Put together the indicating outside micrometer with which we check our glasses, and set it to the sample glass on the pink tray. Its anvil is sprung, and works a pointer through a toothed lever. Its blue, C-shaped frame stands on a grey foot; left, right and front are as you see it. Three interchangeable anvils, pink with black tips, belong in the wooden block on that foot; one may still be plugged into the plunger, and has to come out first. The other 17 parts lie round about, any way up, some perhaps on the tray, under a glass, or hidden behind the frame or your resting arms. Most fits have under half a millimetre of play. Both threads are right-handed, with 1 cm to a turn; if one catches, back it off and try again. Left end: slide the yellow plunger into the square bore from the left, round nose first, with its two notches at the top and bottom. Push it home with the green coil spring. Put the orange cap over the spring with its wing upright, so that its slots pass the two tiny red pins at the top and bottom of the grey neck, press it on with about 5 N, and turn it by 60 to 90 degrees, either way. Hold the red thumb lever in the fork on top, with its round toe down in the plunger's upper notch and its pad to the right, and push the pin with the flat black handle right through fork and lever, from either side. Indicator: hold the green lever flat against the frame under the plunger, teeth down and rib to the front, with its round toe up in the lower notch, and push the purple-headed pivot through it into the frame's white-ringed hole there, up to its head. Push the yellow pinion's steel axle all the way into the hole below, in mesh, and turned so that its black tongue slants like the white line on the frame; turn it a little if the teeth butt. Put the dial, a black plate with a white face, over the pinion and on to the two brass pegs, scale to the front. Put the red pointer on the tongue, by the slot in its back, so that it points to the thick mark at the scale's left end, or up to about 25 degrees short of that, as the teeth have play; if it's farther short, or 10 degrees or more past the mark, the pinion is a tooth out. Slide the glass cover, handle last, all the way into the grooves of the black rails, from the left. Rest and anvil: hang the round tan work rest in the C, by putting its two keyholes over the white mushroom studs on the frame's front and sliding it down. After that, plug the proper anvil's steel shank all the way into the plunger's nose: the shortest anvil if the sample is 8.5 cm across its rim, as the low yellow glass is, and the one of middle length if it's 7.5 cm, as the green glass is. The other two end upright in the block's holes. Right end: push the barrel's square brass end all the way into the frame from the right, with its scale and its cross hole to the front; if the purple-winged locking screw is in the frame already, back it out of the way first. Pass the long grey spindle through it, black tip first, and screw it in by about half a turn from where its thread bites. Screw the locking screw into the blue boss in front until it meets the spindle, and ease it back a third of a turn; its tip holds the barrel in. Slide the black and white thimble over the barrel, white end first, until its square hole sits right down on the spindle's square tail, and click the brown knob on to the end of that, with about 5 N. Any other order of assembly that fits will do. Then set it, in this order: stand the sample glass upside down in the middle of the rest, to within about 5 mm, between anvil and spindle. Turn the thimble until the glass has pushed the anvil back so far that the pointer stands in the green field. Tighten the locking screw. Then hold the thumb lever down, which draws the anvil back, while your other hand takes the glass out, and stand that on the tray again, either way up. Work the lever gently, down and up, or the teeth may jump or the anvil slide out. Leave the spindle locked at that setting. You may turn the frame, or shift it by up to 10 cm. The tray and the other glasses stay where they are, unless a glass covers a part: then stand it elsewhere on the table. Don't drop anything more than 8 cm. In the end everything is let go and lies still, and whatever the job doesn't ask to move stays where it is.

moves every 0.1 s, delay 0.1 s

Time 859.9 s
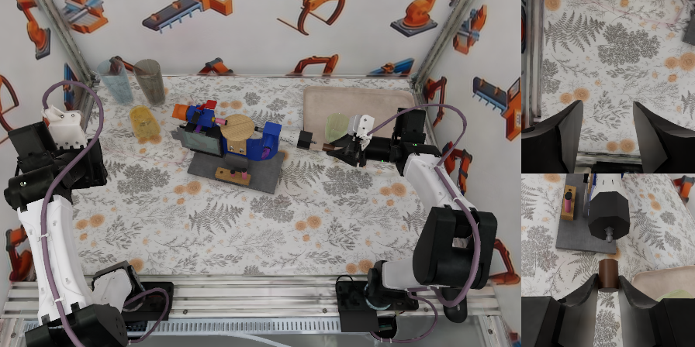C560 R551692379411529534527475593020 L411681354494571570600499510052

R497485499506498500490
R498489500505499500490
R498494500
R499498500
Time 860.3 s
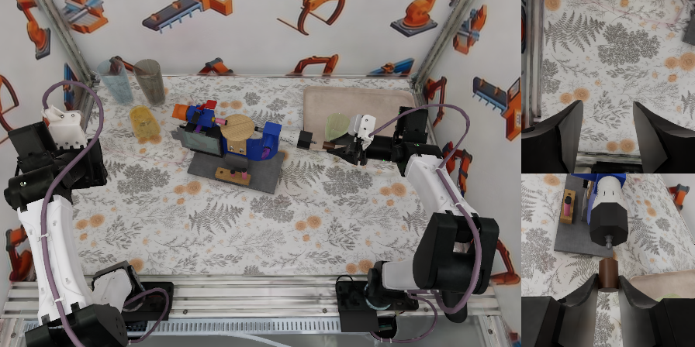C560 R551688378410527535526470592020 L411681354494571570600499510052

hold
hold
hold
hold
hold
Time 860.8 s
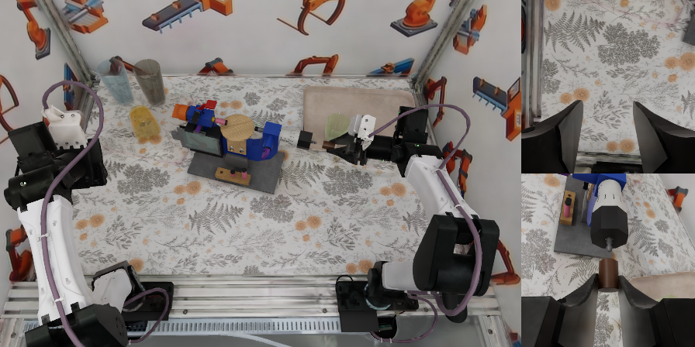C560 R551688378410527535526469592020 L411681354494571570600499510052

hold
hold
R500502500
R500502499
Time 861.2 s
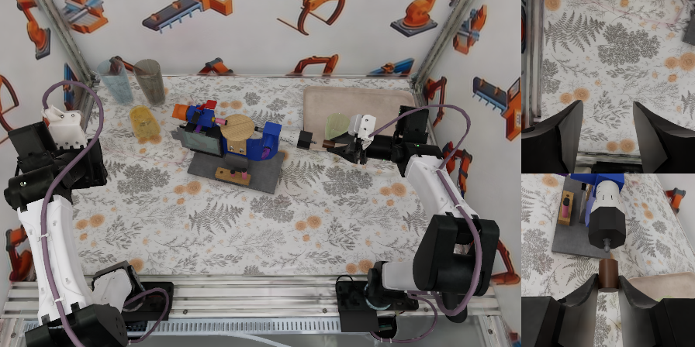C560 R551687379410527535526468591020 L411681354494571570600499510052

R500503499
R499502500
R499502502
R497502502
